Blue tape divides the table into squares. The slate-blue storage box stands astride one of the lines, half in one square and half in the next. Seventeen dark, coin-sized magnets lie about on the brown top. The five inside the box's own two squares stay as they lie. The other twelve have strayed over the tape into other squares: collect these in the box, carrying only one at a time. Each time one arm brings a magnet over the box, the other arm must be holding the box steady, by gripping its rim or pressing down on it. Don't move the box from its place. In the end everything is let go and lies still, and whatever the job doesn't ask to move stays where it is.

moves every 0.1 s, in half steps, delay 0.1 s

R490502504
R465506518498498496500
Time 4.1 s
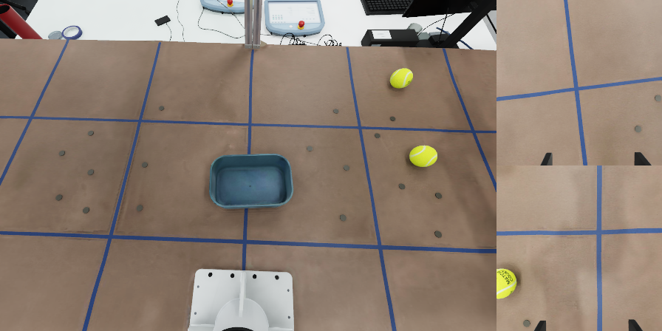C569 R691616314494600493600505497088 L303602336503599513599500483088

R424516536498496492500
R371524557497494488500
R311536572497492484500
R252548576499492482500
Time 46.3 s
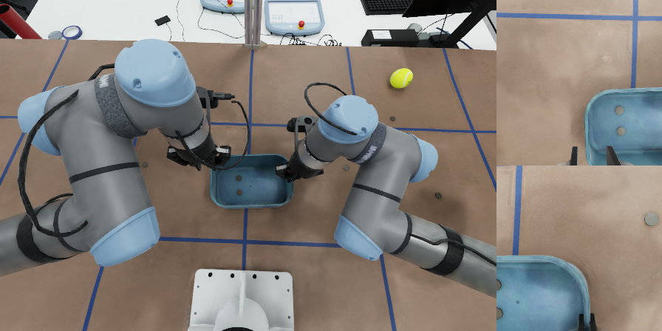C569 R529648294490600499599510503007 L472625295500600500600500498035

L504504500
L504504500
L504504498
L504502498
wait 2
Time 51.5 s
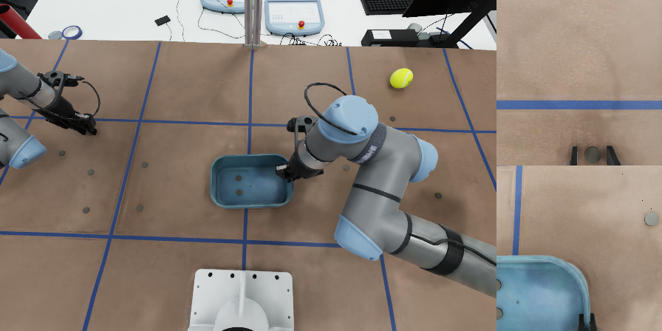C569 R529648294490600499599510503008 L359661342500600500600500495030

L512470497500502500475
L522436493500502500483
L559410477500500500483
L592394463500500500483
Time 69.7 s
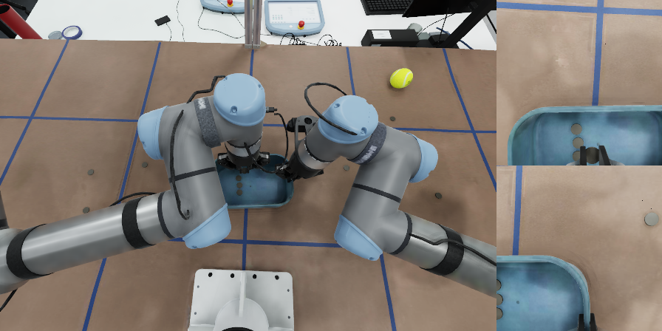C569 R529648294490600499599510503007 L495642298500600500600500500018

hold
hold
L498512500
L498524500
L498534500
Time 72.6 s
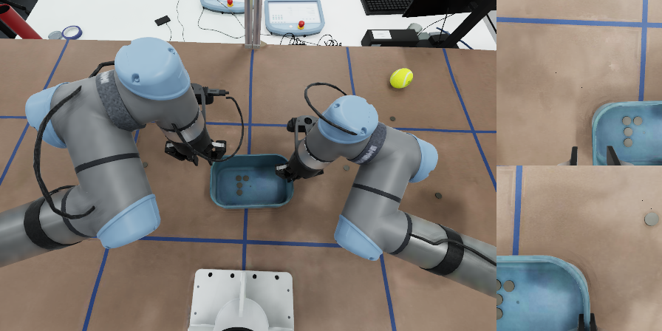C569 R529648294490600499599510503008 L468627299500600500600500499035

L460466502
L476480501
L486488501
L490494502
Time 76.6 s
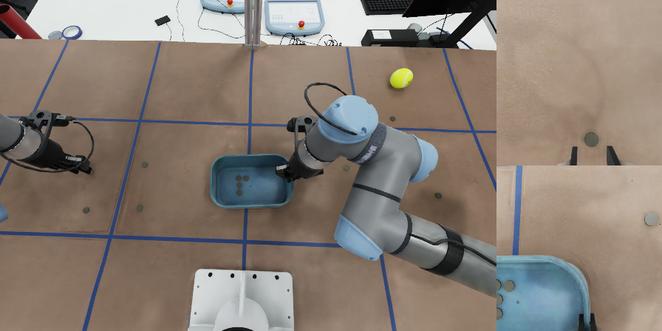C569 R529648294490600499599510503008 L368655304500600500600500495035

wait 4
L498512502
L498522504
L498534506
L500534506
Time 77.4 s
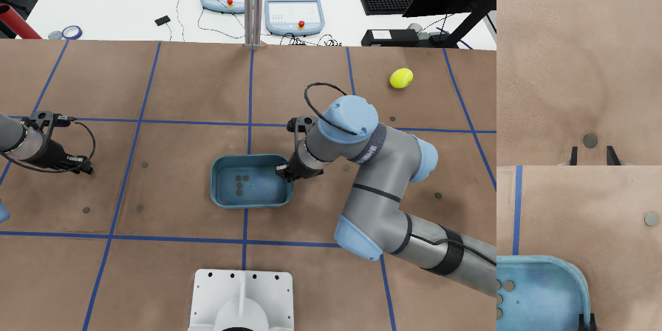C569 R529648294490600499599510503008 L368656304500600500600500495035

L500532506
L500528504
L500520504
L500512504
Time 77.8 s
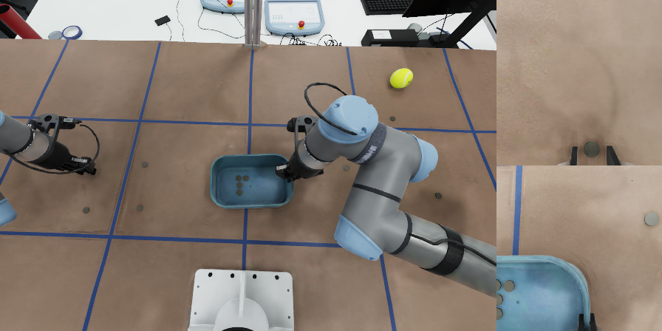C569 R529648294490600499599510503008 L368660305500600500600500495035

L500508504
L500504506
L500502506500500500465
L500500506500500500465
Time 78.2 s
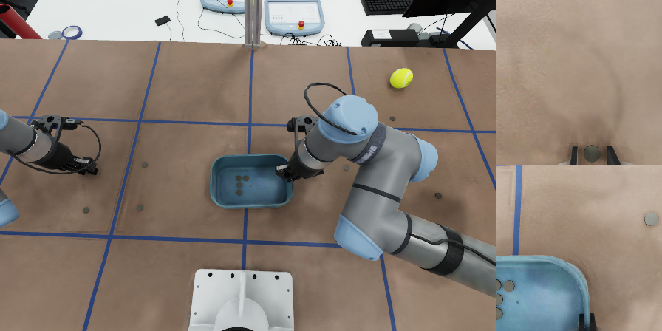C569 R529648294490600499599510503008 L368661305500600500600500495035

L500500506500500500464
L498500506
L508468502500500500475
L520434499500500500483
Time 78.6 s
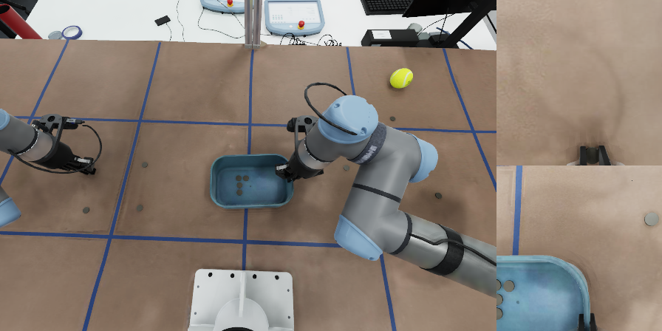C569 R529648294490600499599510503008 L369661306500600500600500495018

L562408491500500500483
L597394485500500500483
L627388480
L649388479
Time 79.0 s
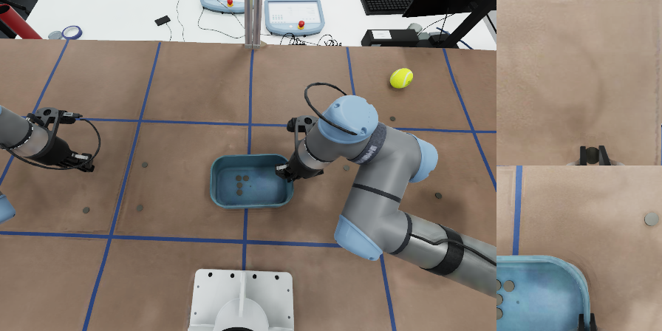C569 R529648294490600499599510503008 L375652305499600500600501495018

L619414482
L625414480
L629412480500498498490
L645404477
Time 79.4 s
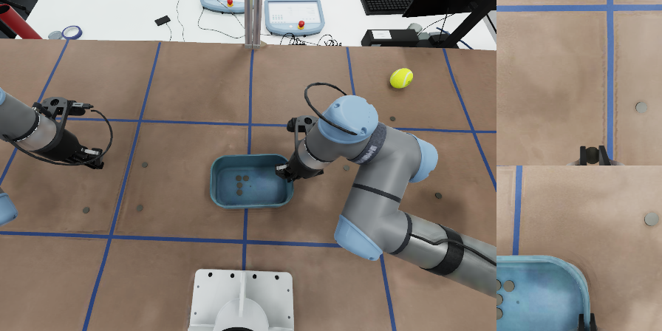C569 R529648294490600499599510503008 L390640303499600500600501495018

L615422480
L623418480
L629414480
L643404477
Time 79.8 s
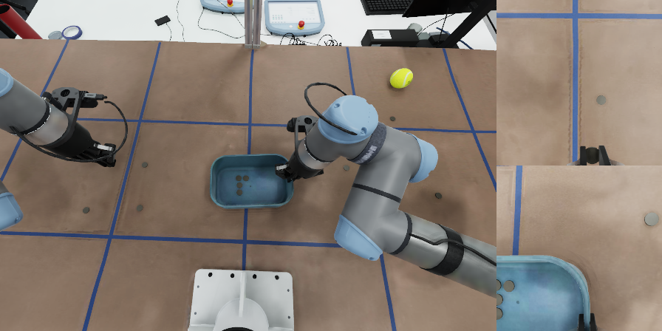C569 R529648294490600499599510503008 L406630301500600500600500496018

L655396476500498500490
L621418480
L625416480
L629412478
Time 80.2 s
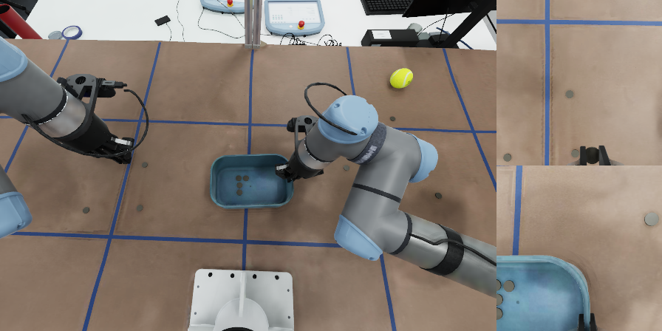C569 R529648294490600499599510503008 L423619298500600500600500497018

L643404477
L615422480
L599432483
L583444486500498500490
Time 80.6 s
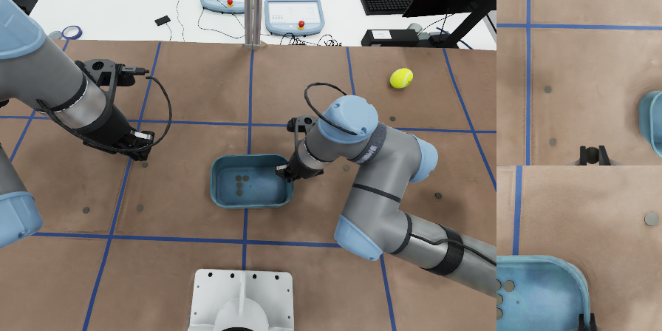C569 R529648294490600499599510503008 L438609296500600500600500497018

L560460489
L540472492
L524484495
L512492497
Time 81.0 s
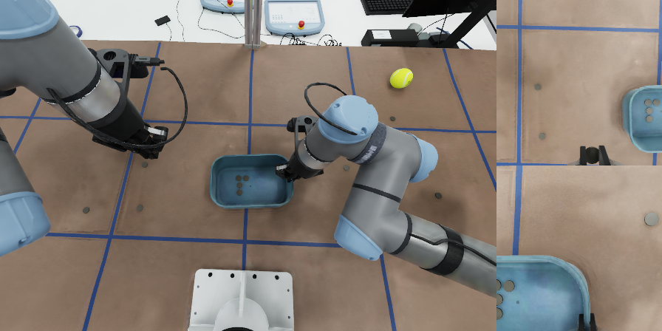C569 R529648294490600499599510503008 L446604295500600500600500498018

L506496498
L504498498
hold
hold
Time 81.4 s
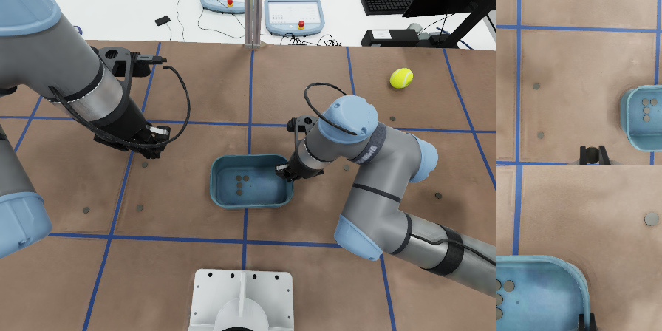C569 R529648294490600499599510503008 L447603294500600500600500498018

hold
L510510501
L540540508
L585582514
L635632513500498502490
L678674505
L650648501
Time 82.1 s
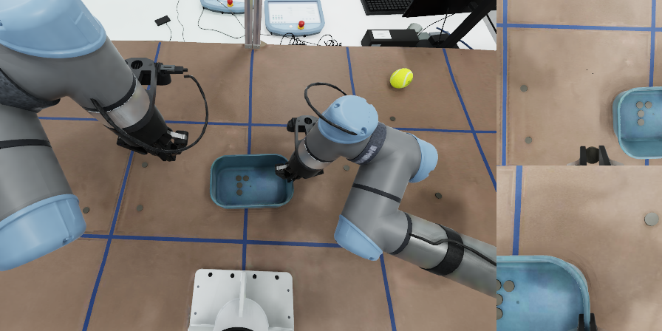C569 R529648294490600499599510503008 L456612296500600500600500498018

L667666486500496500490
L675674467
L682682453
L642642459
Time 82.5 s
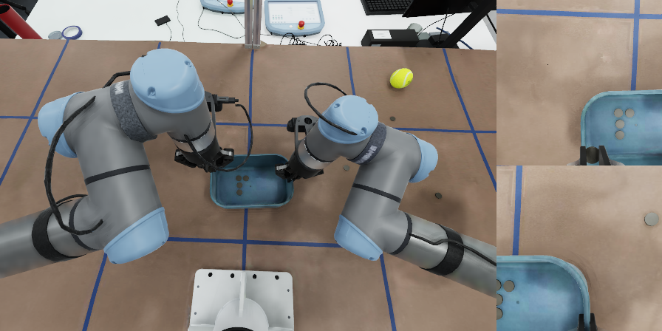C569 R529648294490600499599510503008 L476631294500600500600500499018

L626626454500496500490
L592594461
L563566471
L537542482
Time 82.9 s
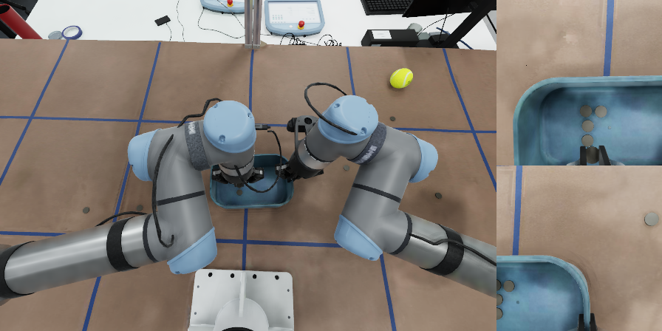C569 R529648294490600499599510503008 L492647289500600500600500501018

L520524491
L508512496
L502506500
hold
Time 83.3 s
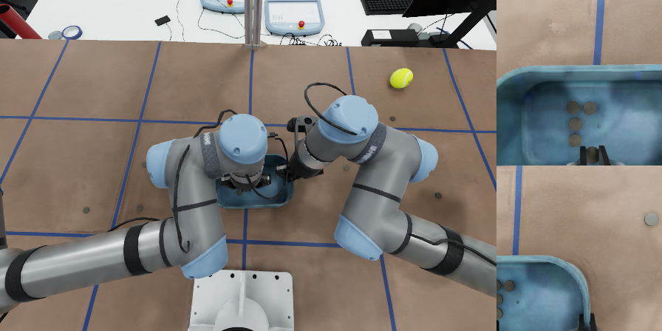C569 R529648294490600499599510503008 L496651287500600500600500501018

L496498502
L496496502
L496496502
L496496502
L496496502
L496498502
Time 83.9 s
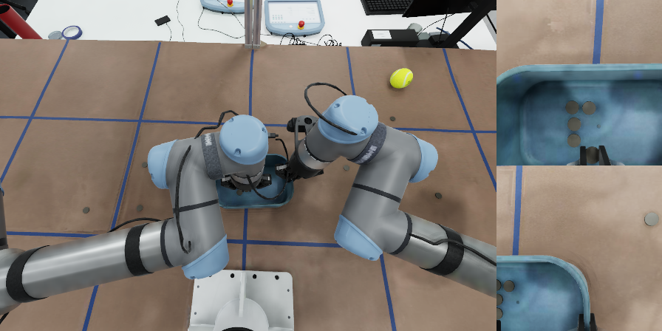C569 R529648294490600499599510503008 L496651287500600500600500501018

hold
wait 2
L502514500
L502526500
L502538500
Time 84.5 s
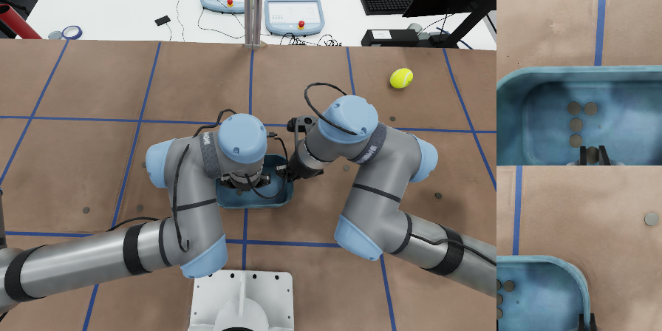C569 R529648294490600499599510503008 L496651287500600500600500501018

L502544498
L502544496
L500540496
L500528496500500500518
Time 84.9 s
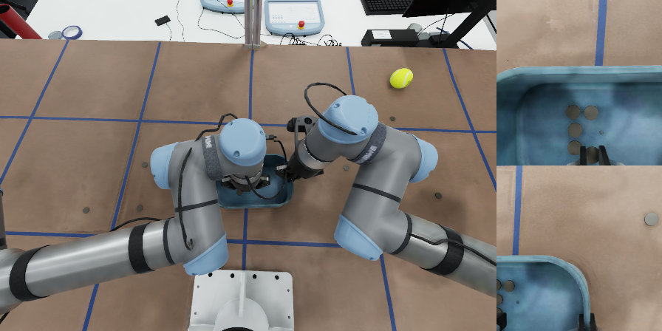C569 R529648294490600499599510503008 L496656288500600500600500501018

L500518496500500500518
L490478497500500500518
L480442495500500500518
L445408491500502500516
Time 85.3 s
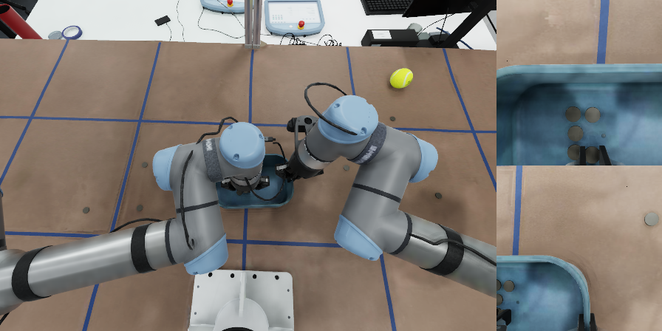C569 R529648294490600499599510503008 L495657288500600500600500501027

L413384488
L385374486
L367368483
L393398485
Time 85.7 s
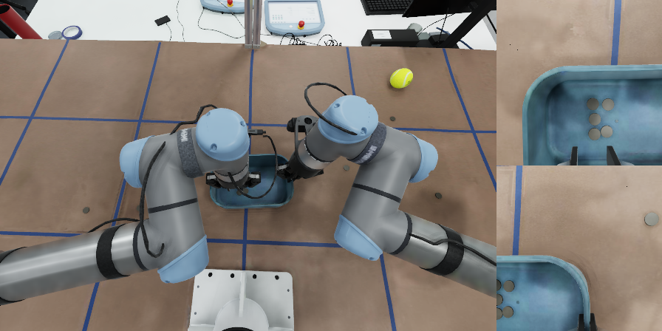C569 R529648294490600499599510503008 L487645286500600500600500501035

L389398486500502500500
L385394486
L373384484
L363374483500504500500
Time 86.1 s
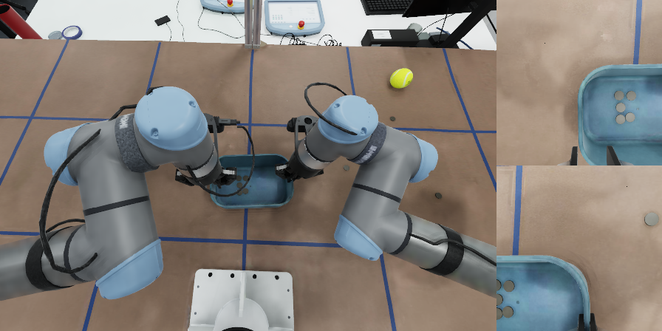C569 R529648294490600499599510503008 L473632285500600500600500500035

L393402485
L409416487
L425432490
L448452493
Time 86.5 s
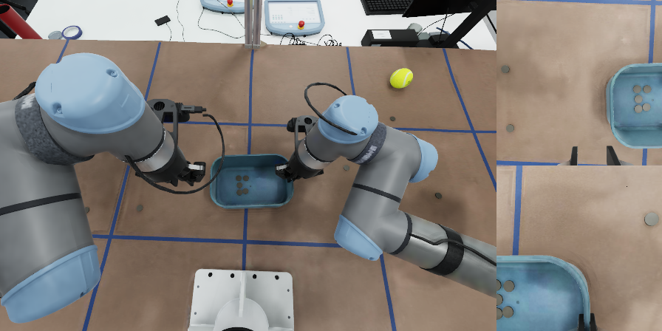C569 R529648294490600499599510503008 L459619283500600500600500499035

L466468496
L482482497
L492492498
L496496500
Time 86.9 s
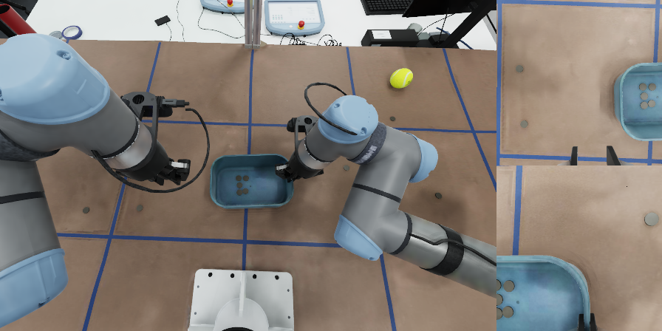C569 R529648294490600499599510503008 L453614282500600500600500498035

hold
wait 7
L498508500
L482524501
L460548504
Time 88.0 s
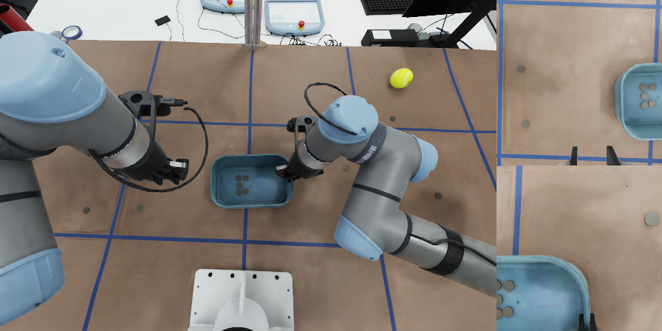C569 R529648294490600499599510503008 L453614283500600500600500498035

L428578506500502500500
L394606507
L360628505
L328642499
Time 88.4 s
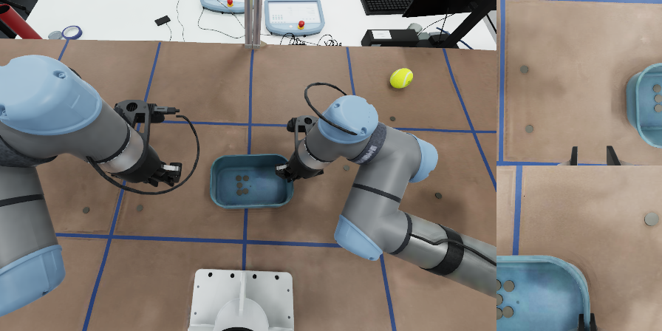C569 R529648294490600499599510503008 L446622283500600500600500498035

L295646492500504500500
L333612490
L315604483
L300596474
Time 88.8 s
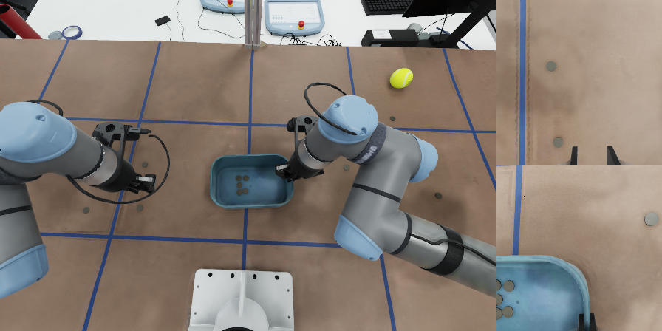C569 R529648294490600499599510503008 L425639283500600500600500497035

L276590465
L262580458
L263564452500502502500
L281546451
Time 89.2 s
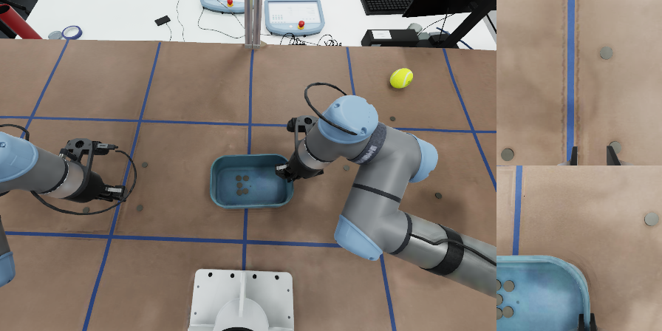C569 R529648294490600499599510503008 L400650280500600500600500496035

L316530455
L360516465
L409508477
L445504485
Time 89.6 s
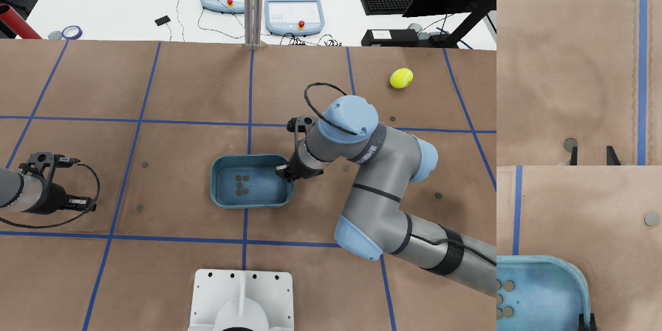C569 R529648294490600499599510503008 L378654274500600500600500495035

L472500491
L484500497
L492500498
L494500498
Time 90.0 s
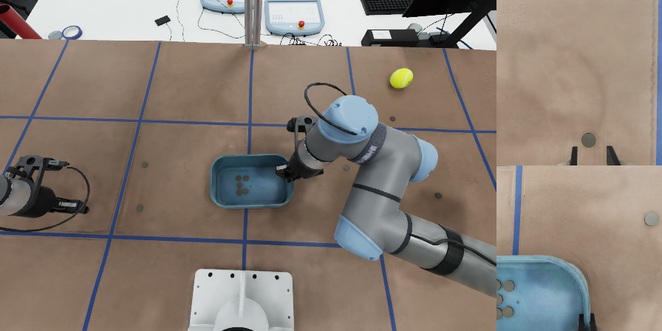C569 R529648294490600499599510503008 L373655273500600500600500495035

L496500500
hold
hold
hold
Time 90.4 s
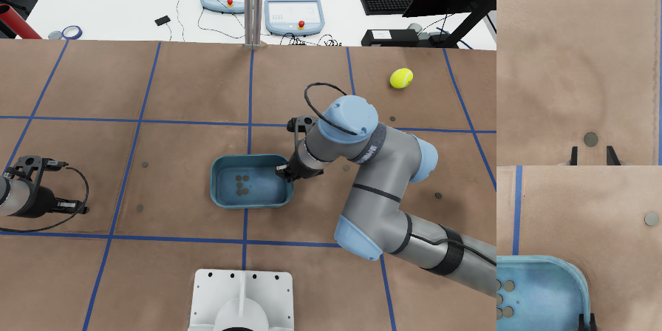C569 R529648294490600499599510503008 L373655273499600500600501495035

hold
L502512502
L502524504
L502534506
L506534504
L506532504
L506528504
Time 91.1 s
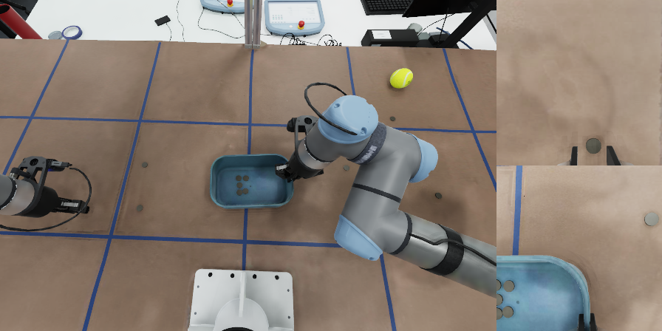C569 R529648294490600499599510503008 L372658274499600500600501495035

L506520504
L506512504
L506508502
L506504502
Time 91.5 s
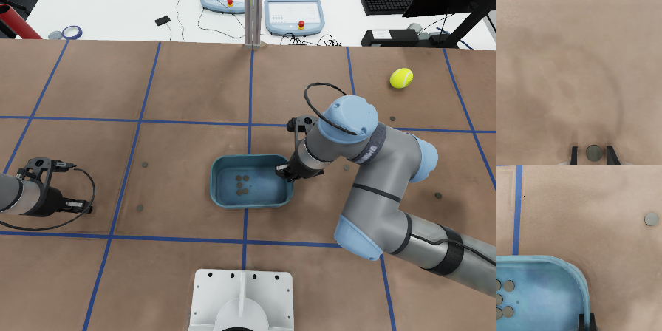C569 R529648294490600499599510503008 L372661274499600500600501495035

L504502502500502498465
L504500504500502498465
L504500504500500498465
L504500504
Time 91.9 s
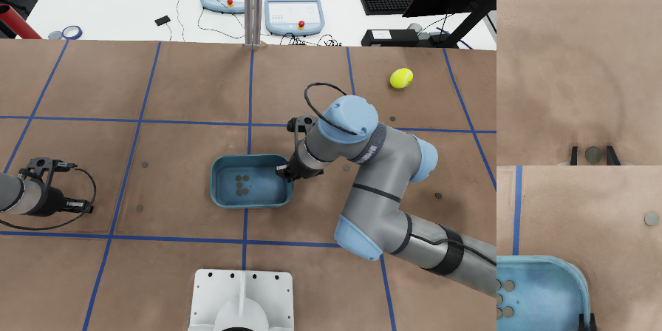C569 R529648294490600499599510503008 L373661275500600500600501495030

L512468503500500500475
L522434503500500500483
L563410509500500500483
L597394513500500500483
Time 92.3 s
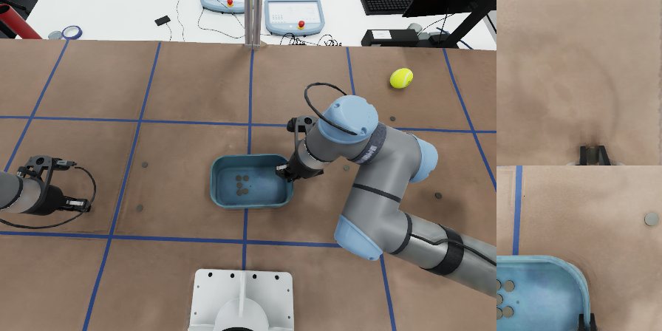C569 R529648294490600499599510503008 L374658275500600500600500495018

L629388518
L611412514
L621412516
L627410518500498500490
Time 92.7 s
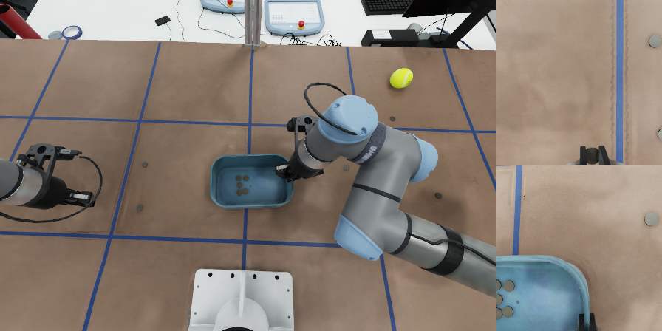C569 R529648294490600499599510503008 L387646277500600500600500495018

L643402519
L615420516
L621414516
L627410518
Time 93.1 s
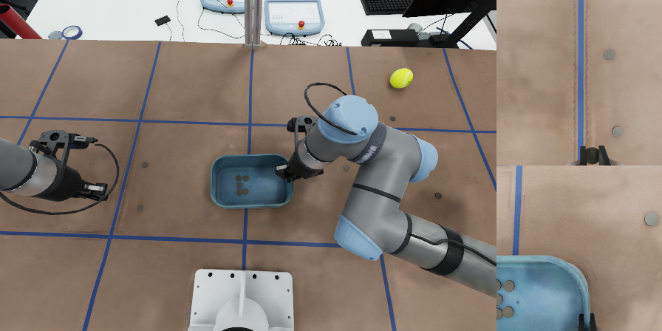C569 R529648294490600499599510503008 L402636279499600500600501496018

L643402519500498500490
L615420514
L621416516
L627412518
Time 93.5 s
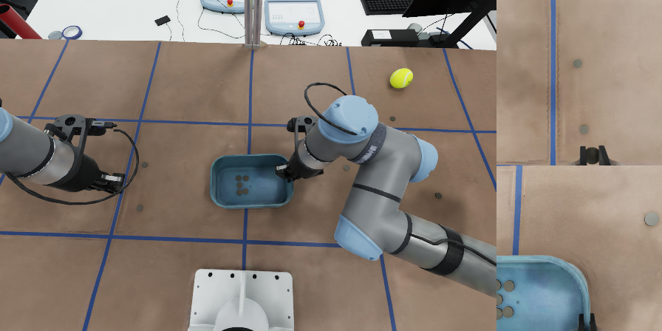C569 R529648294490600499599510503008 L417626282499600500600501496018

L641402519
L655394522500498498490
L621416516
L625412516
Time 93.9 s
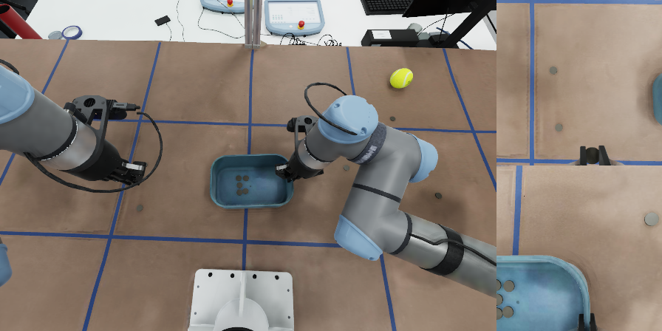C569 R529648294490600499599510503008 L433616284500600500600500497018

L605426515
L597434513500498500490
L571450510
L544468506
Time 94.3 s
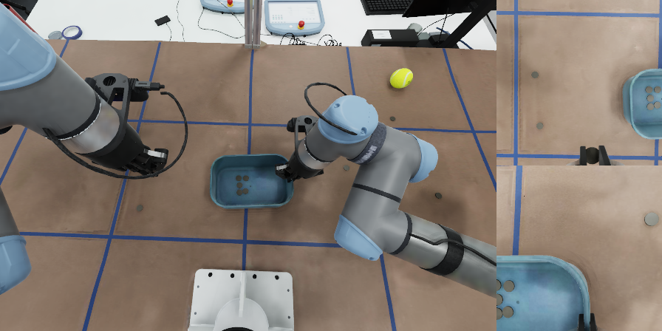C569 R529648294490600499599510503008 L447606286500600500600500497018

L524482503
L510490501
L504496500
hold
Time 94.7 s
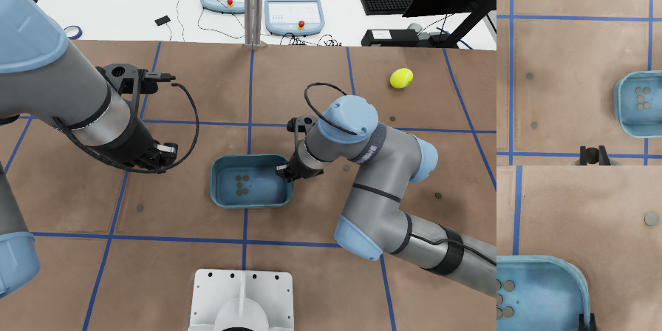C569 R529648294490600499599510503007 L451603286500600500600500497018

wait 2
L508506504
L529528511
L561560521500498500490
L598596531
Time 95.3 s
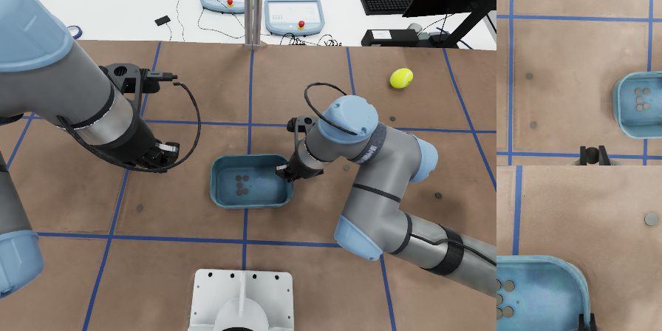C569 R529648294490600499599510503007 L452604287500600500600500498018

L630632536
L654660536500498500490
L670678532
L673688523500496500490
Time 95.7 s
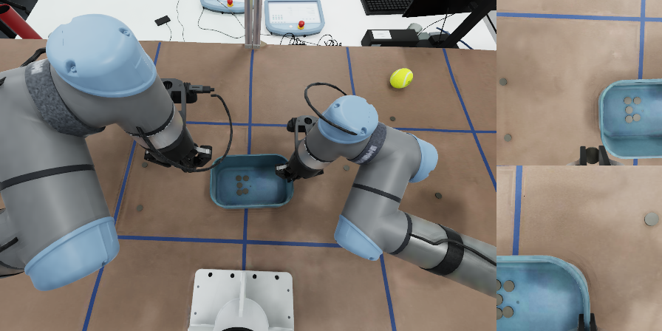C569 R529648294490600499599510503007 L466618291500600500600500499018

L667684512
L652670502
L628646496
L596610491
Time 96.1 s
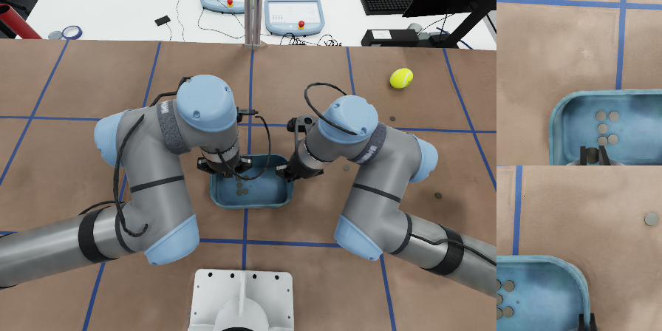C569 R529648294490600499599510503007 L486640294500600500600500500018

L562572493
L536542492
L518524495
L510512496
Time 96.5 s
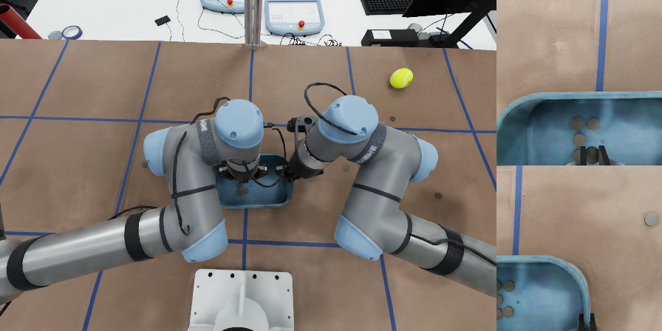C569 R529648294490600499599510503007 L495650293500600500600500501018

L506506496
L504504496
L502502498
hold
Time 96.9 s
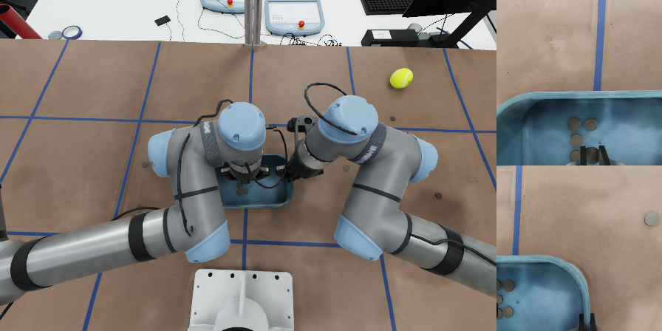C569 R529648294490600499599510503007 L496651293500600500600500501018

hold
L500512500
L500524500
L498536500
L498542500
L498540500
